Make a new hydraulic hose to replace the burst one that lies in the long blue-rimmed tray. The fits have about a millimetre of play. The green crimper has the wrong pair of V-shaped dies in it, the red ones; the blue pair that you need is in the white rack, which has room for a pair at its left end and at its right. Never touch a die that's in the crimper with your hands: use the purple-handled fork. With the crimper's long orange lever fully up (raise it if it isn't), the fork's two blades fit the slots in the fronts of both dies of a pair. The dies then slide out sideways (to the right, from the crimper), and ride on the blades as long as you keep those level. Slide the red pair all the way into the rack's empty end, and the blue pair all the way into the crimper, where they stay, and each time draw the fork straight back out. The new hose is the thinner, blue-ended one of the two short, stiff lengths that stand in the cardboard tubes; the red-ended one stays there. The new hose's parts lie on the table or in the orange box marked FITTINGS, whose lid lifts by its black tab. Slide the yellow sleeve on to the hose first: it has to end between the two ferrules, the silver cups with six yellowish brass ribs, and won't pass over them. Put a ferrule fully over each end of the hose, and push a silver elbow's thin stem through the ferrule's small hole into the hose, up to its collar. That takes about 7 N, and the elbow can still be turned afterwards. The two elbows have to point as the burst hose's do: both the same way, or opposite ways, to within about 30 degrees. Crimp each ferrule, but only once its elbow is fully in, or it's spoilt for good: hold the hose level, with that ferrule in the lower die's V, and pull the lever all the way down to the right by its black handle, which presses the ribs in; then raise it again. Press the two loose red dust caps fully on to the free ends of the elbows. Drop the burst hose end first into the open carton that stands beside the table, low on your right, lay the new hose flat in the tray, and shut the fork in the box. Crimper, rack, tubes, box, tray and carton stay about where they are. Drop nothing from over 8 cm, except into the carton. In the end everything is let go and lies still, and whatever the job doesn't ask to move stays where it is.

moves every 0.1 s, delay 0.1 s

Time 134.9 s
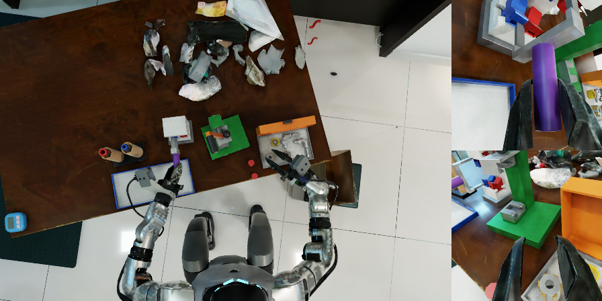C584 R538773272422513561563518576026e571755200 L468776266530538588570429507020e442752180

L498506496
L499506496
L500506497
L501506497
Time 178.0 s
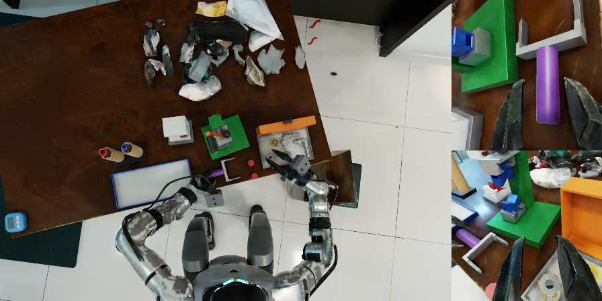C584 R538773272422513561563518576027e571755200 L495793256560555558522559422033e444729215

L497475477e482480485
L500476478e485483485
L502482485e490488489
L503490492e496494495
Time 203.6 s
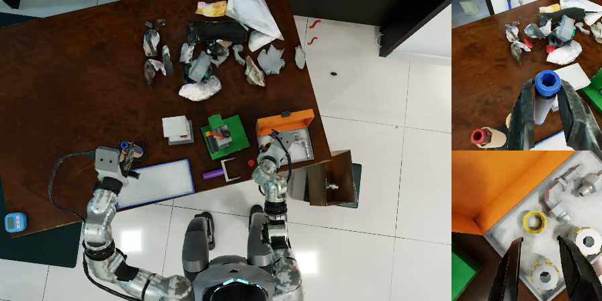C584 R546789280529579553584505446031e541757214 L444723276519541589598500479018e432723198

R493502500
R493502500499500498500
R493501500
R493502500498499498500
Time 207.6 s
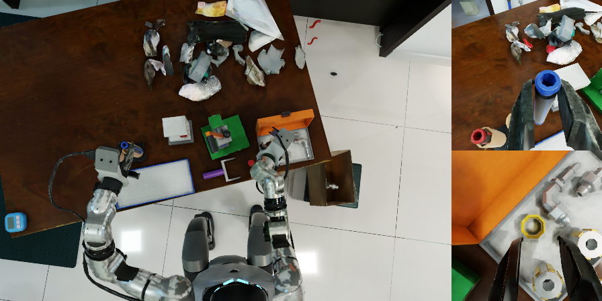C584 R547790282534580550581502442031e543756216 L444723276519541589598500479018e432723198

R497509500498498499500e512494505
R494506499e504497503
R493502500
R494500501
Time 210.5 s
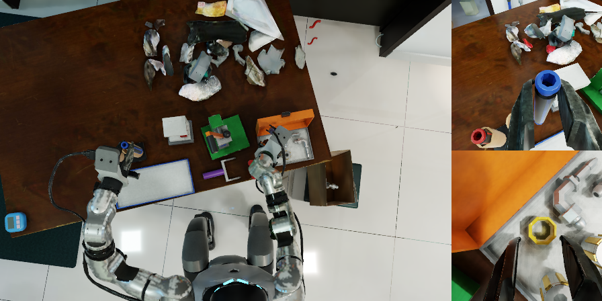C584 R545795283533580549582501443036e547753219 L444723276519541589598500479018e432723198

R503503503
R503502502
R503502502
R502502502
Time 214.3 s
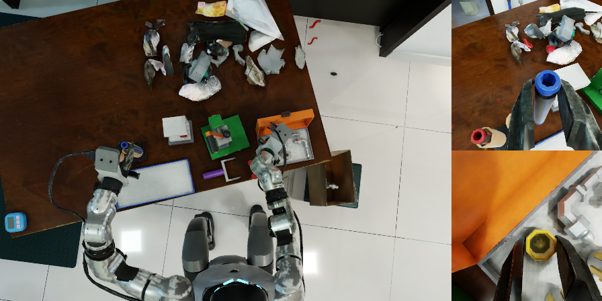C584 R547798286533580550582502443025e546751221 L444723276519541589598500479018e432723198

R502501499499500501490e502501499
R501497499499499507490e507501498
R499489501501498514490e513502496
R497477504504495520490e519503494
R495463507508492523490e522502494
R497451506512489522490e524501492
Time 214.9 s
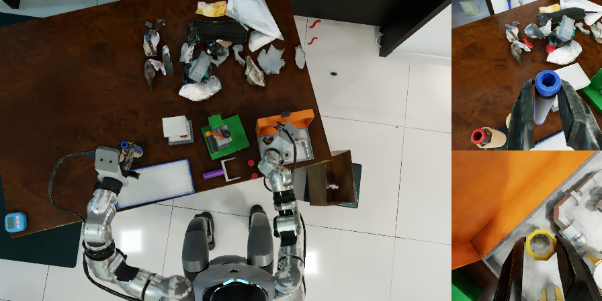C584 R548792286516583554583517447025e552751219 L444723276519541589598500479018e432723198

R498444504515486519490e524500491
R498443500516485515490e521499492
R499450498515487510490e517499493
R499464497511491506490e511499495
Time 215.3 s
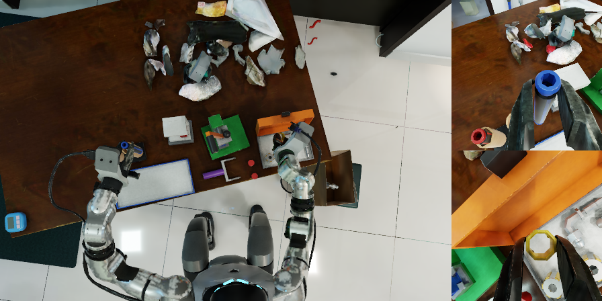C584 R548774287493574567585539465025e559751217 L444723276519541589598500479018e432723198

R500481498506495503490e505500497
R500492499502498502490
R501497499
R501498500
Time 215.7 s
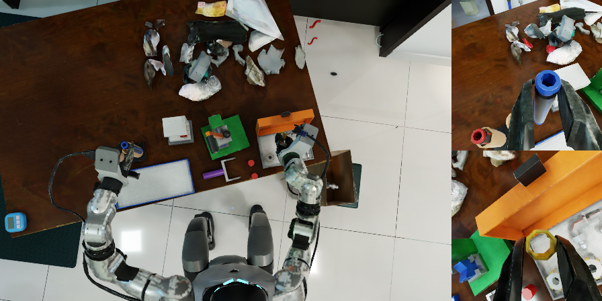C584 R548770287489570570586542471025e561751216 L444723276519541589598500479018e432723199

R500498500
R500498500
R500498500
R501498500
R501497500
R500498500
R501498500
R501497500
R500498500
R501498500
R501498500 L504503501499501498490e501502501
R501498500 L514512503498505493490e502508503
R501498500 L528524506497511484490e504518505
R501498500 L542533506497515475490e508528505
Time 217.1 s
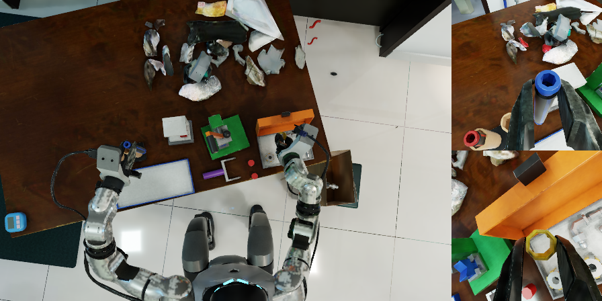C584 R548769287489570570586542471025e560751216 L446726277524542588597494476018e433725199

L551536504497517467490e512536504
L557534501498517460490e516541502
L557529497500516455490e521544498
L553524494501512451490e526546493
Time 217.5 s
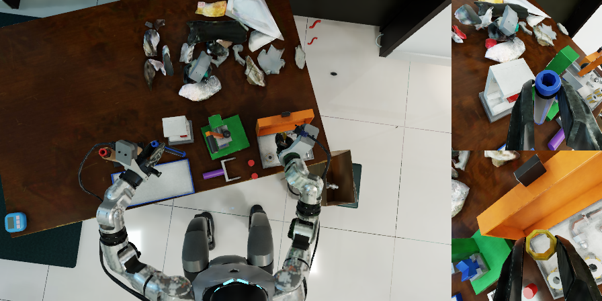C584 R548769286488570570585543471025e561751216 L464740278555528578580454460018e438738200

L544518491502507449490e530544489
L534513490503502450490e533540485
L523510490503497452490e535535483
L515509490503494456490e536529482
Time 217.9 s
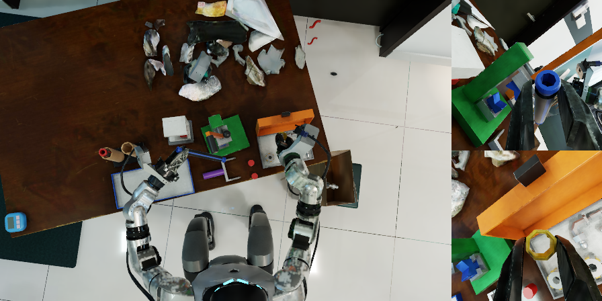C584 R548769286488570571585543471025e561751216 L480750274564484576531415457018e450755195

L508510490502491462490e534523482
L505510490502491469490e529516484
L503508491502492477490e523511487
L504504493501496485490e515506492
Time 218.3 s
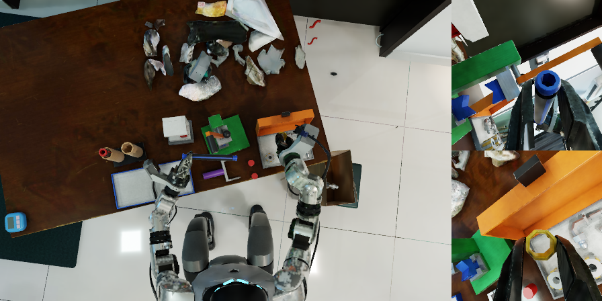C584 R548769286488570571585543471025e561751216 L480755271542462582501409458018e460762189

L505500496501499493490e507503496
L507497497501501497490
L508497497501502498490
L509497497501503498490
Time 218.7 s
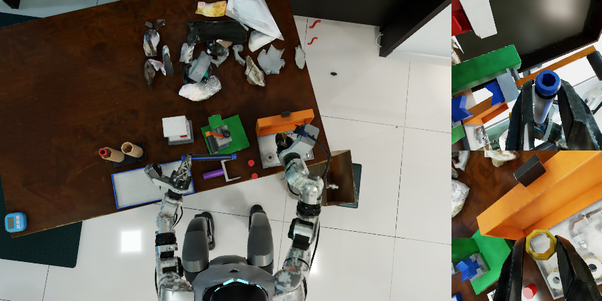C584 R548769286488570571585543471025e561751216 L479756271537460584498409458018e463763188

L509496498501503498490
L509497498501503498490
L509497497501503498490
L509497497501503498490
L509496498502503498490
L510496498502503498490
L510497498501503499490
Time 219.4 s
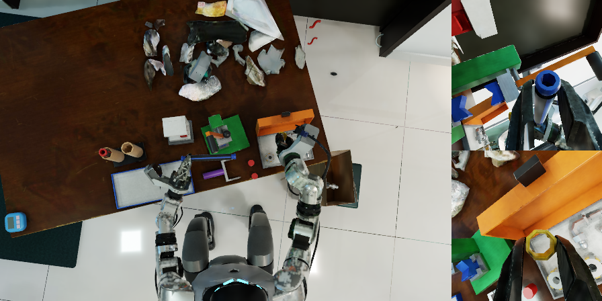C584 R548769286488570571585543471025e561751216 L479756271536459584497410457018e463763188

L510496498501503499490
L510496498501503499490
L510496497501503499490
L510496497501503499490
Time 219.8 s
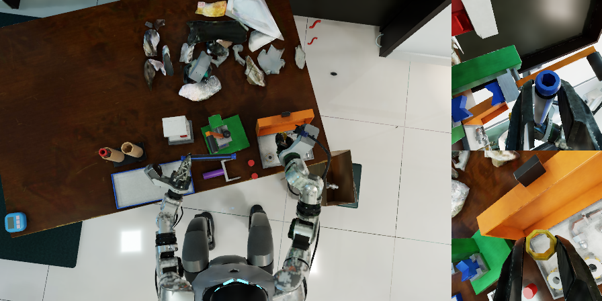C584 R548769286488570571585543471025e561751216 L479756271536460584497409458018e463763188

R499500501e500500500 L509496497501503499490
R497500501501499502490e500501499 L509497498501503498490
R493501502502497504490e500502499 L509497498501503498490
R489502502503496505490e500502498 L509497497501503498490
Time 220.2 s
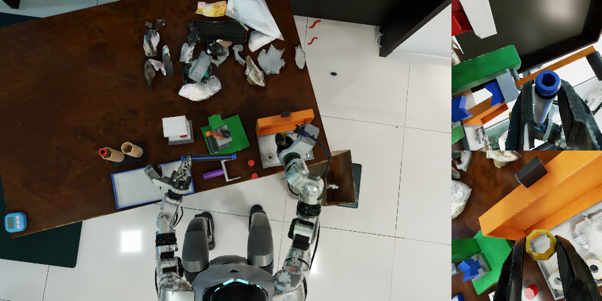C584 R547769287487569571585545472025e561751215 L479756271537460584498409458018e463763187

R487503502504495507490e500503497 L509496497502503498490
R484504502504494508490e500503497 L509496497502503498490
R482502503505492510490e499503497 L509497498501503498490
R480502502506491511490e499503497 L510497498501503499490
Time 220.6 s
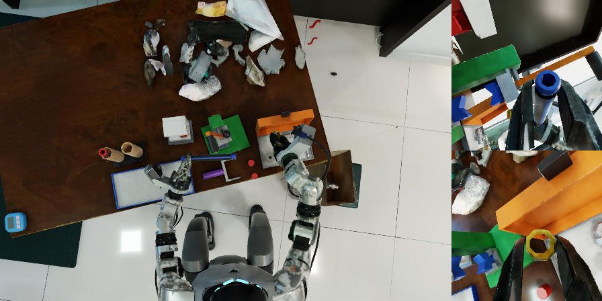C584 R541769288472562574581557483025e561752214 L479756271536459584497410457018e463763187

R479502501506491512490e499504495 L510497498501503499490
R478500500507491514490e500505495 L510497498501503499490
R476498498508490515490e499505495 L510497498501503499490
R476497496509489515490e499505494 L510497498501503499490
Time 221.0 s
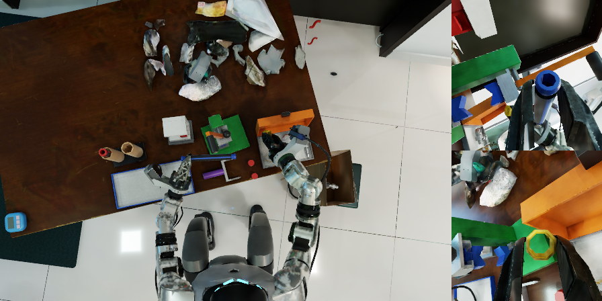C584 R534768288455549575571570497025e561754212 L479756271537459584497410457018e463763187

R477495495509489515490e499505494 L507497498501503499490
R479494493509489516490e500504494 L504498499
R480493491509489516490e500505494 L502498499
R482492489510489516490e499505493 L501498500
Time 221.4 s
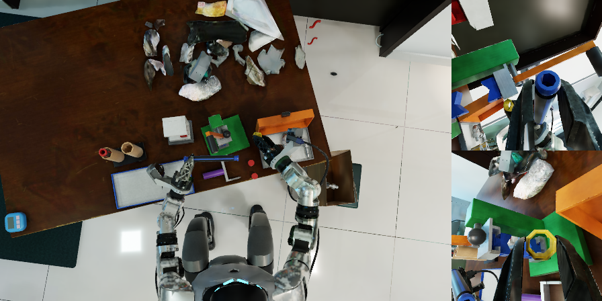C584 R526766285437529572555582515025e561756210 L481756270538459583496410457018e463763188

R484490487510489516490e499505493 L501498500
R486490485510489516490e499505493 L501498500
R488490484509490515490e500504493 L501498500
R490491483509491515490e499504494 L501498500
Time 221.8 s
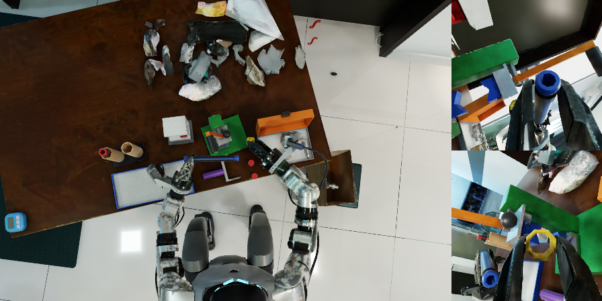C584 R522762281425509566537588530025e561757208 L481756270538459583496410457018e463763188

R492491483509491514490e499504494 L501498500
R495491483508492513490e499503495 L501498500
R496493484507492511490e499503495
R496494484506493510490e499503496
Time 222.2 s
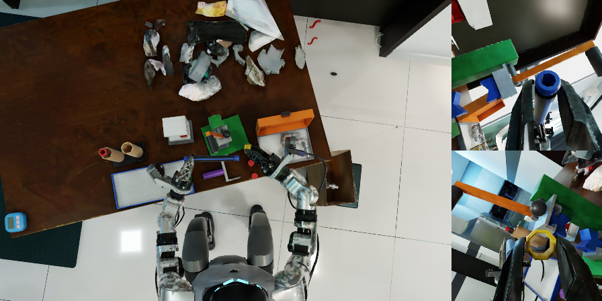C584 R520757274419487557516588544025e561758206 L481756270538459583495410457018e463763188

R497495486505494509490e499502496
R498497488504495507490e499502497
R499499491503496505490e499502498
R499501494501498503490e499501498
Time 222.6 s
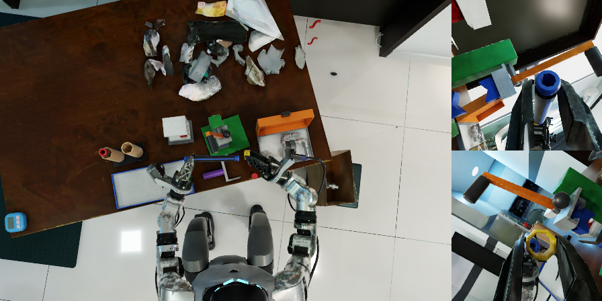C584 R519755270417476550505586550025e561759205 L481755270538458582495410457018e463763188

R499502497e499501499
R499502499
hold
hold
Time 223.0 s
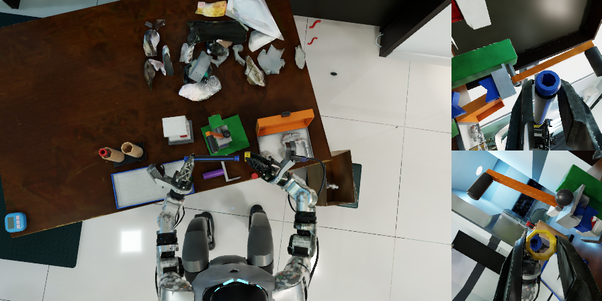C584 R519755269417475550504586550025e561759204 L481755270538458582495410457018e463763188

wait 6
R498499499
R497499499
R496499498499500500490
R495499498
R495498498498500500490
R496498499
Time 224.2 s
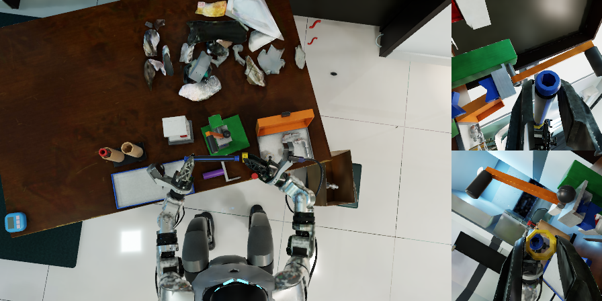C584 R517755269417475550503587549025e560760203 L481755270538458582495410457018e463763188

R495498499
R493499499
R491499499
R489500499500501500490
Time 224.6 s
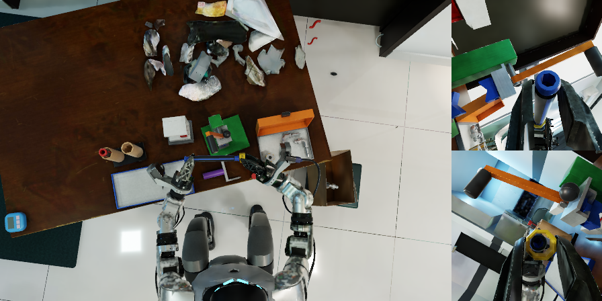C584 R515755269417475550503588548025e559761203 L481755270538458582495410457018e463763188

R492500499
R492500499
R492500500
R491501499
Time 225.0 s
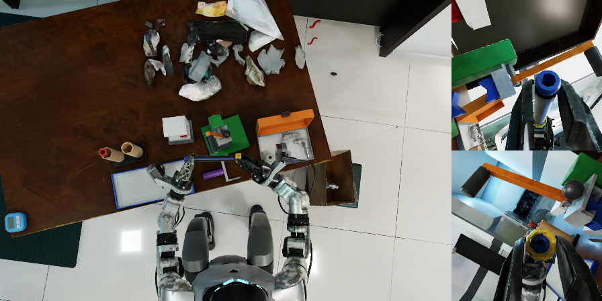C584 R512755268418475551503588548025e557762203 L481755270538458582495410457018e463763188

R491501499
R491501499
R492501500
R493501500
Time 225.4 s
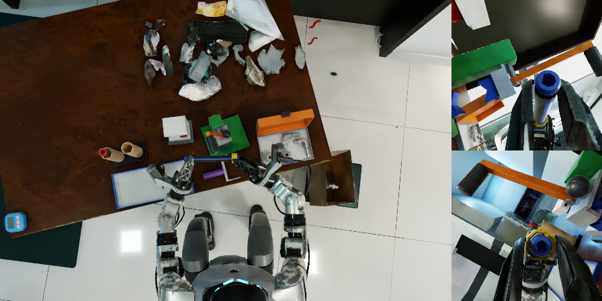C584 R510755268418475551502588547025e556762202 L481755270538458582495410457018e463763188

R493501500
R493501500
R493500500
R494500500
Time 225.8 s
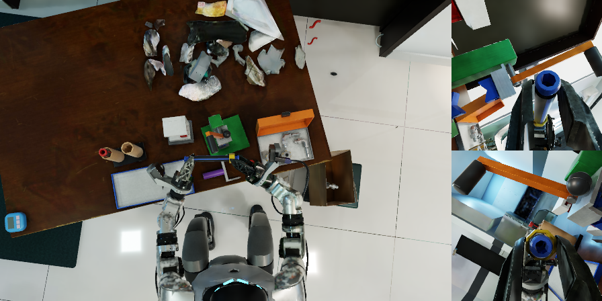C584 R508755268418475551502588547025e555762202 L481755270538458582495410457018e463763188

R494500500
R494500500
R495500500
R495500499
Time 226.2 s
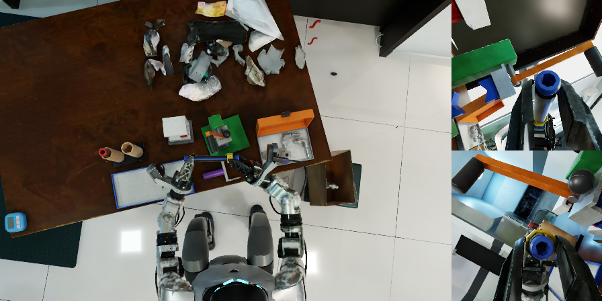C584 R507755268418475551502588547025e554763202 L481755270538458582495410457018e463763188

R495500499
R494500500
R494501500
R494501500
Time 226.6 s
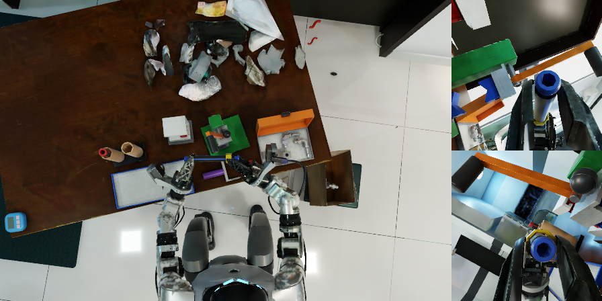C584 R505755268418475551503588548025e553763202 L481755270538458582495410457018e463763188

R495501499
R494501499
R495501500
R496500500
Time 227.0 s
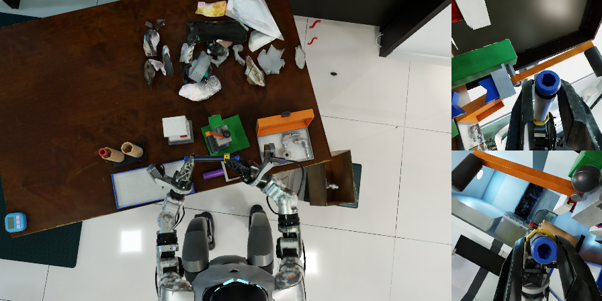C584 R504755268418475551503588547025e553763202 L481755270538458582495410457018e463763188

R497500500
R497500500
R498500499
R498500499
R498500499
R498501500
R498501500
R498501499
hold
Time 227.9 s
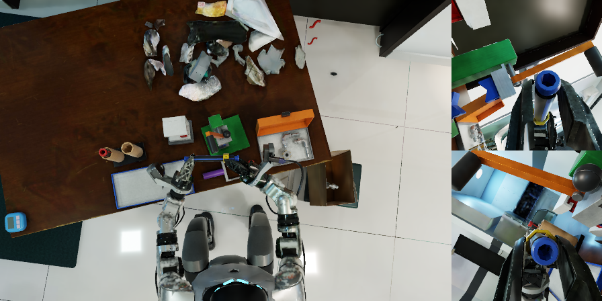C584 R504755268418475551503588548025e552763203 L481755270538458582495410457018e463763188

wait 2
R499500500500500499516
R499500500500500499516
R499500500500500500513
hold
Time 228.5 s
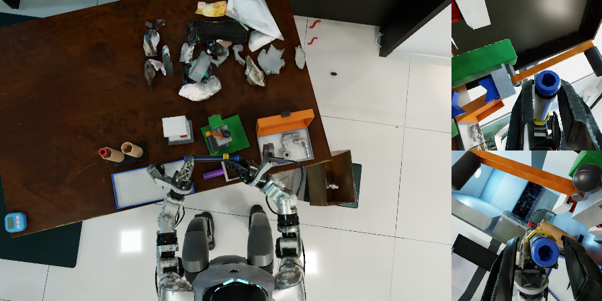C584 R504755268418476551504588548040e552763202 L481755270538458582495410457018e463763188

hold
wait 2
R509503498500502497500e505501495
R528508493502507488500e516502483
R543511487504511481500e525502472
